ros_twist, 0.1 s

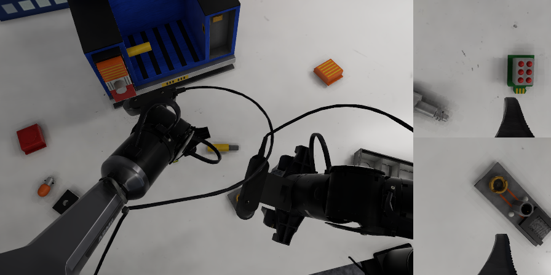R 179 -72 137, 28 13 -95, 84 -51 18, 60. L 319 82 81, 26 1 -97, 8 -100 1, 39. Camera 91 66 683, 36 -9 -93, -24 -97 0

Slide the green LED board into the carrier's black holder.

right_twist: {linear: {x: 0.008, y: 0.036, z: -0.010}, angular: {x: -0.29, y: 0.02, z: 0.62}}
right_gripper: {position: 0.060}
left_twist: {linear: {x: -0.007, y: 0.017, z: -0.012}, angular: {x: -0.12, y: -0.03, z: -0.03}}
left_gripper: {position: 0.038}
